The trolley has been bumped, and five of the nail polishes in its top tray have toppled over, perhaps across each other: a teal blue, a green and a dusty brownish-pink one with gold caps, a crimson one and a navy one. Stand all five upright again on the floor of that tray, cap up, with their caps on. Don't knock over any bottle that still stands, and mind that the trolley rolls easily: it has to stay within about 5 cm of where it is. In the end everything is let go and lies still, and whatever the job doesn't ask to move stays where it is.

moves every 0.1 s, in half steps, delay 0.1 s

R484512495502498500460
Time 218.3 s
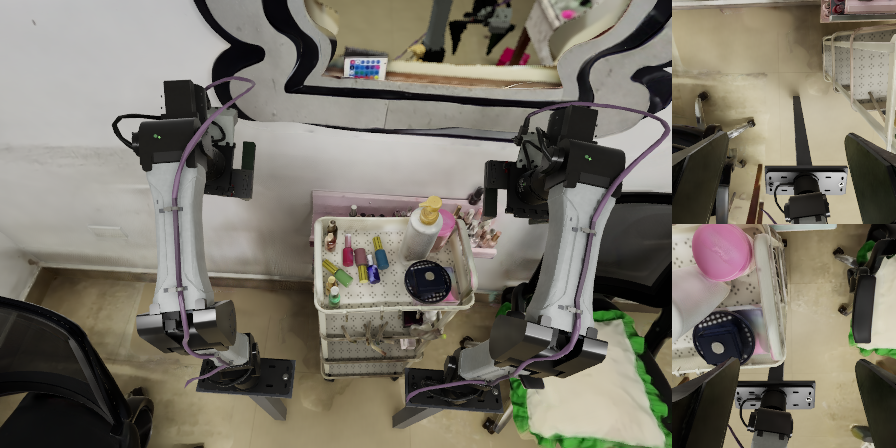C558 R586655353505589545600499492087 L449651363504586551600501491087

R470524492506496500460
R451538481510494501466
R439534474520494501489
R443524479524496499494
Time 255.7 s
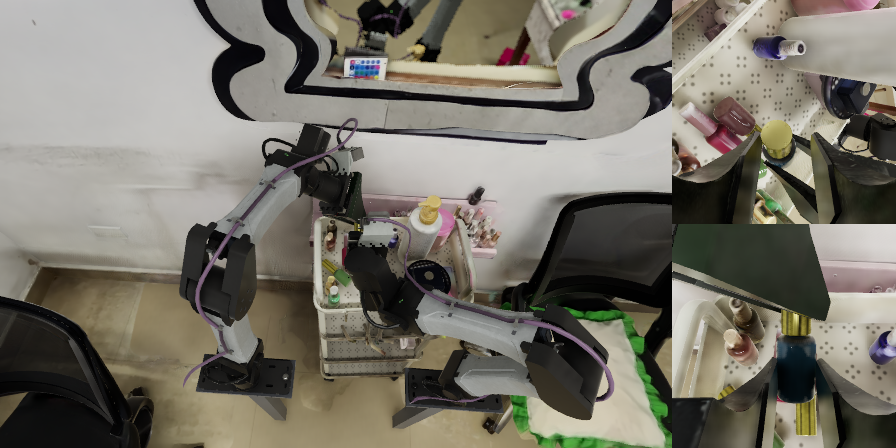C558 R517689359491528596600507507027 L519682368577563508558434452036

L498510500
hold
hold
hold
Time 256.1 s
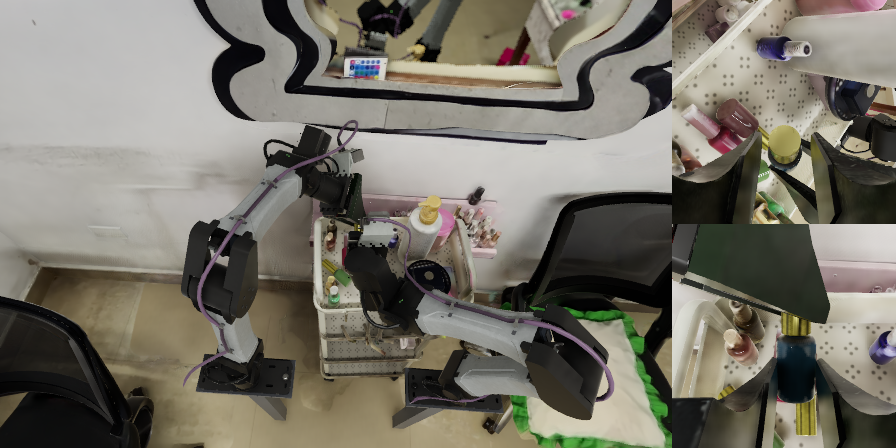C558 R517689359491528596600507507027 L519684368577563507559434453036

L498498500500500500473
L500498498500500500473
L500498498500500500483
L500498498500500500490
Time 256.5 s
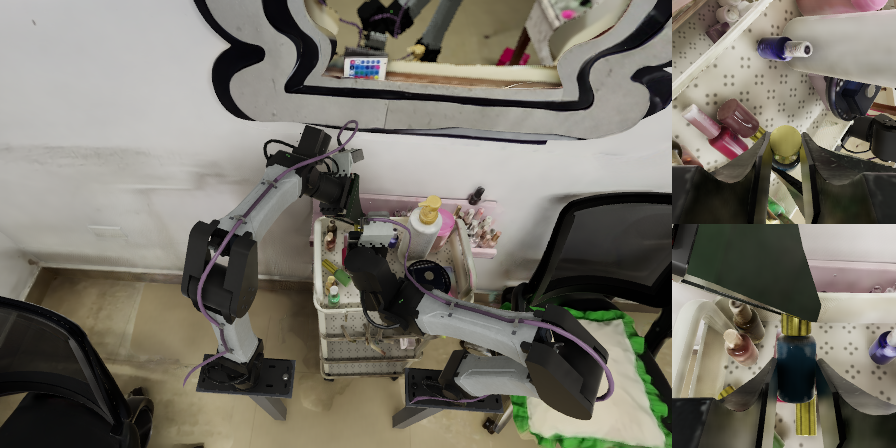C558 R517689359491528596600507507028 L519684368577563507559434453020

L500498498500500500490
L498498498500500500490
R498500500500500500525 L500498498
R498500500500500500525
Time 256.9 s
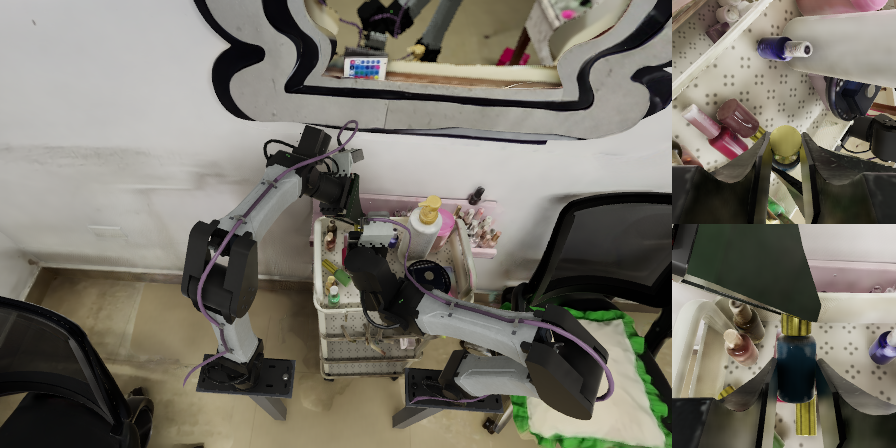C558 R517689359491528596600507507032 L519684368577563507559434453020

R500500500500500500520
R502504500
R502506498
R502506498
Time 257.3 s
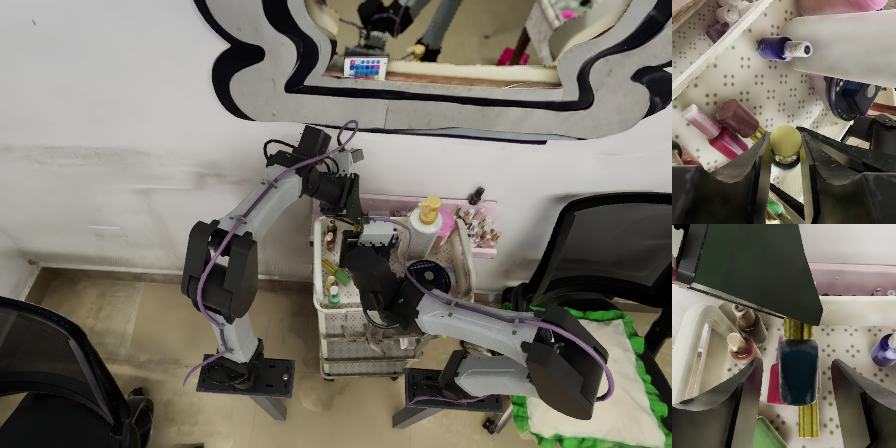C558 R516688359491527596599508507051 L519684368577563507559434453020

R505500488
R509492479498498500500
R520484473496490504500
R532482470494484506500
R552498463492478506500 L502500500506498500490
R571526456486474499500 L504502502512496503490
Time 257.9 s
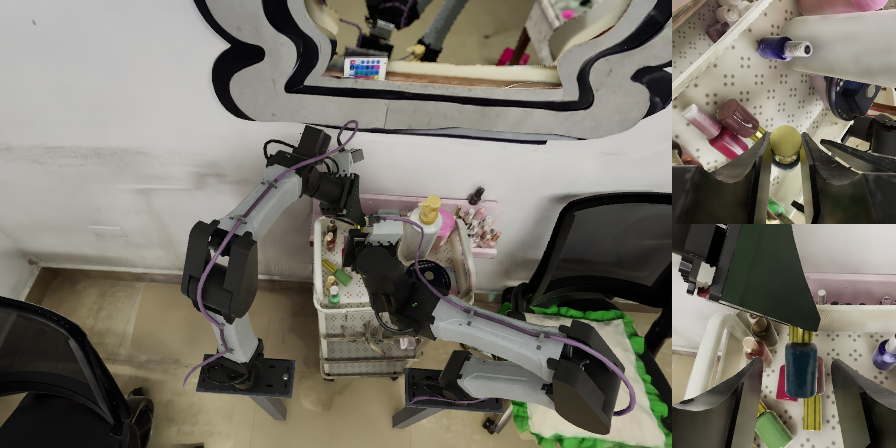C558 R519678356483522596598518513051 L519684367577564507559434454020

R570554436485490485500 L508500506524492503490
R553562419487506475500 L511488513536488504490
R534568426488512469500 L511478521538486502490
R558564433488522469500 L516474531546482503490
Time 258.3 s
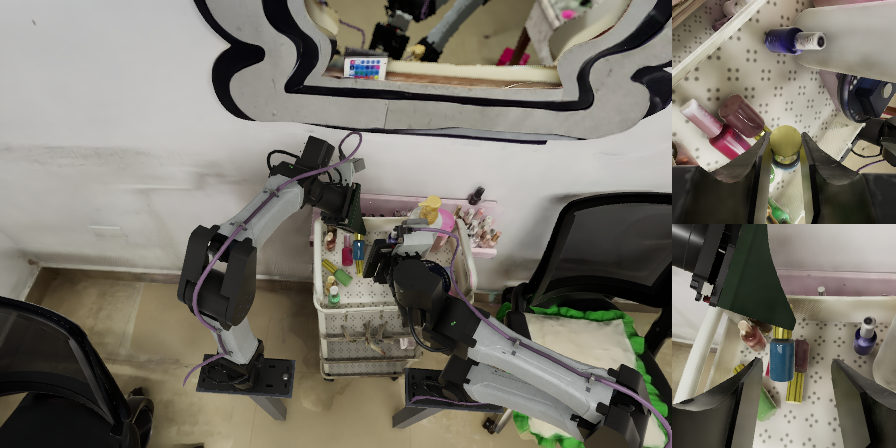C558 R524678345476523594596518520051 L520688365574566512563439451020

R588548443492528473500 L518478537552478505490
R591534449495526480500 L522482537556476507490
R581526459497520484500 L525474546560472506490
R563528480497518482500 L525466554564470504490
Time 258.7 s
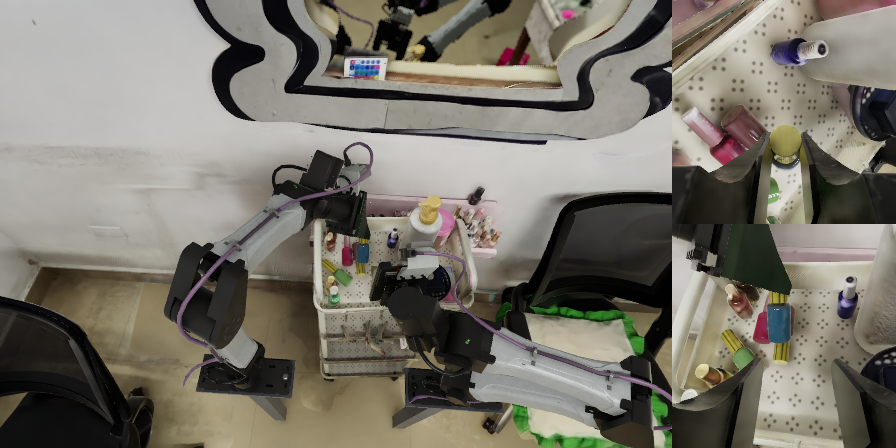C558 R532680337483525595598515514051 L523690364569567528569452445020

R547526491497516484500 L523464557566468504490
R532522496497512484500 L520462559566470504490
R524518497499508488500 L518458561566470504490
R520514497499508488500 L512456561566470502490
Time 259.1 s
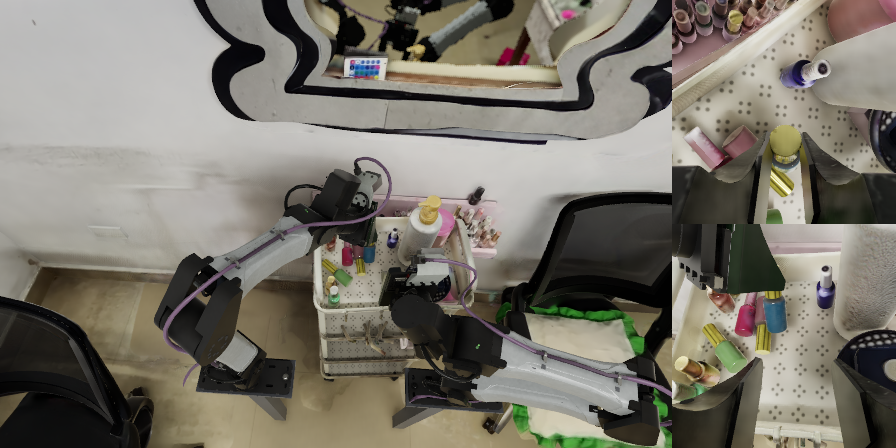C558 R535681336487527595599512510051 L527693365562562548575469442020

R518512499499506490500 L509456559564470502490
R514510499498506492500 L507454556562472502490
R510506501500504494500 L505448554560474500490
R506504500 L501454550554474499490
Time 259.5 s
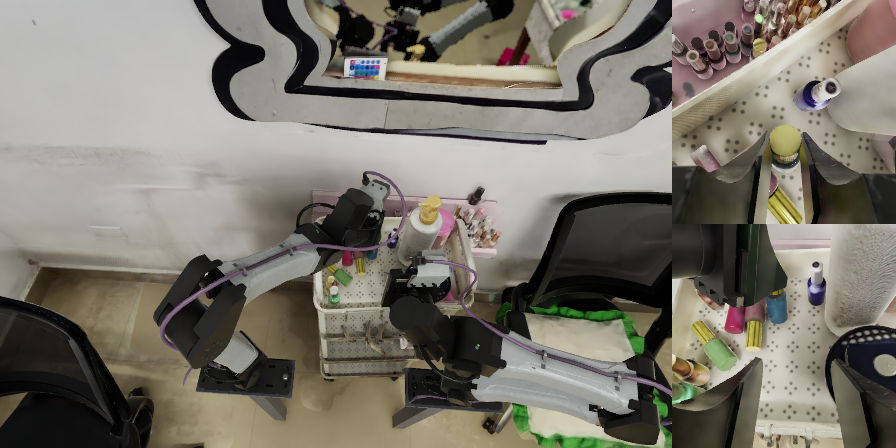C558 R537683336491528596599509507051 L529695368555554564581485443020

L497460546550476499490
L495468542544478501490
L496476538540478500490
L496482534532482500490
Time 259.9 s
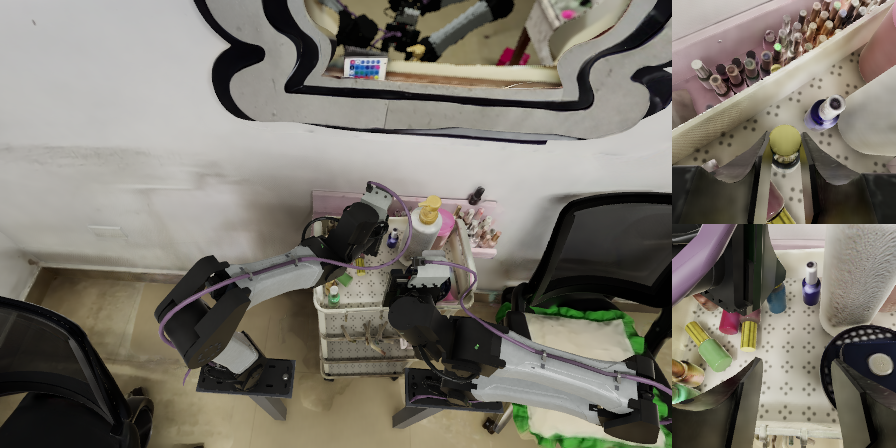C558 R538683336492527596599508506051 L529695370550543575584496447020

L496488532526486498490
L494496528520488499490
L495498524516490499490
L495504522512490501490
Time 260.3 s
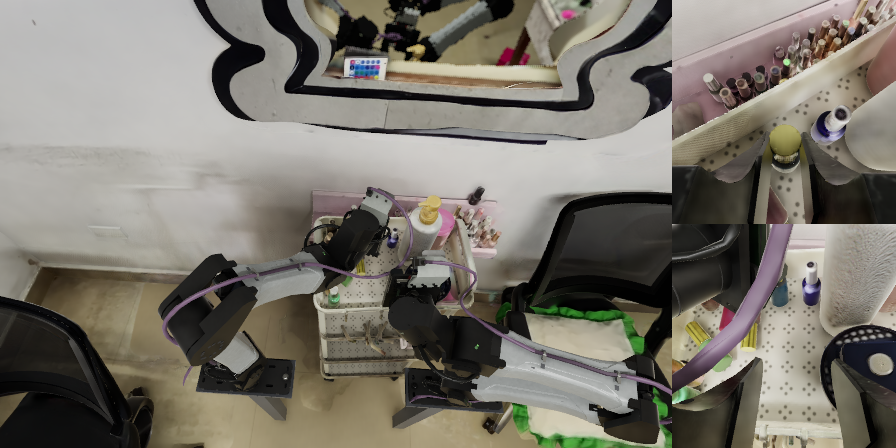C558 R538683336491527596599508507051 L529695371548537579586498449020

L495508518510492503490
L493508516508492502490
L493508514508492504490
L491508512506492504490
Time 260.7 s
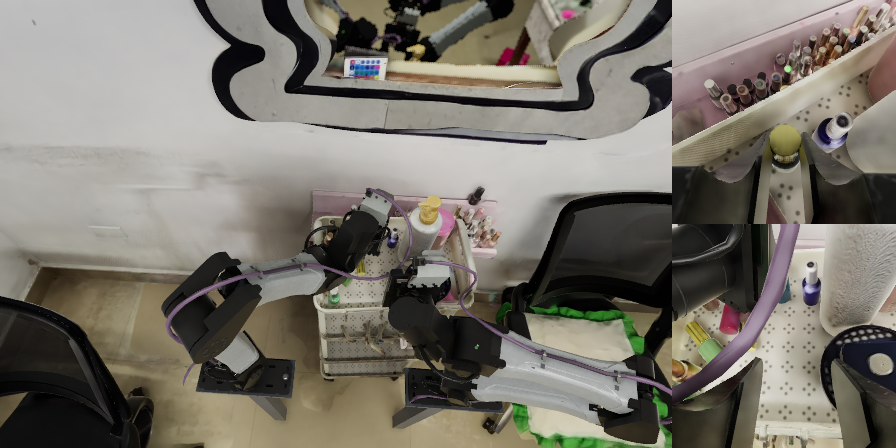C558 R538683336491527596599508507051 L530695372548535580586498449020

L491508512506492506490
L491508512506494506490
L491508512506494506490
L491508510504494506490
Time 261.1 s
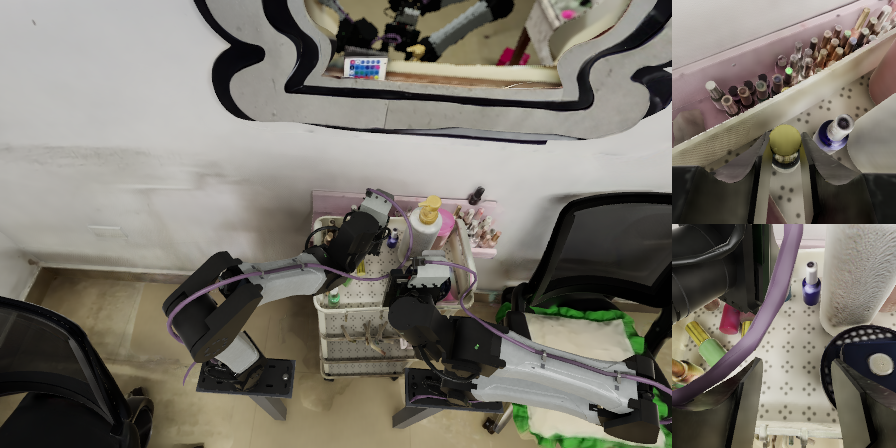C558 R538683336491527596599508507051 L530695373548534581587499450020

L492508506502496504490
L492508502
L494508500
L496508500
